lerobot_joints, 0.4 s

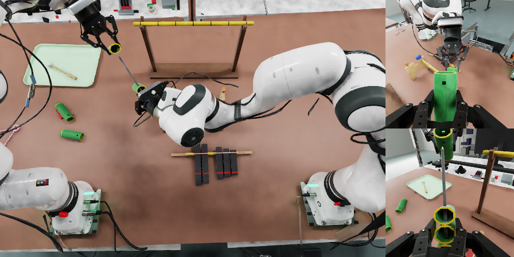R joints 34 34 41 -100 -109 139 112, 353 202 266, 70 51 -50, 58 -81 -2, 39. L joints 5 20 -14 -88 -33 75 133, 483 295 372, -59 -52 -62, -62 78 -7, 40. Camera -90 16 1039, 36 1 -93, -3 -100 -2
{"right_j1.pos": 33.5, "right_j2.pos": 34.1, "right_j3.pos": 41.2, "right_j4.pos": -100.5, "right_j5.pos": -109.1, "right_j6.pos": 138.7, "right_j7.pos": 111.6, "right_grip.pos": 44, "left_j1.pos": 4.7, "left_j2.pos": 20.1, "left_j3.pos": -14.4, "left_j4.pos": -88.2, "left_j5.pos": -33.3, "left_j6.pos": 74.6, "left_j7.pos": 133.1, "left_grip.pos": 44}

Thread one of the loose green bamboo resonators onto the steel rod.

{"right_j1.pos": 33.5, "right_j2.pos": 34.1, "right_j3.pos": 41.2, "right_j4.pos": -100.5, "right_j5.pos": -109.0, "right_j6.pos": 138.7, "right_j7.pos": 111.6, "right_grip.pos": 0, "left_j1.pos": 4.8, "left_j2.pos": 19.0, "left_j3.pos": -14.8, "left_j4.pos": -91.0, "left_j5.pos": -33.7, "left_j6.pos": 76.0, "left_j7.pos": 134.8, "left_grip.pos": 0}
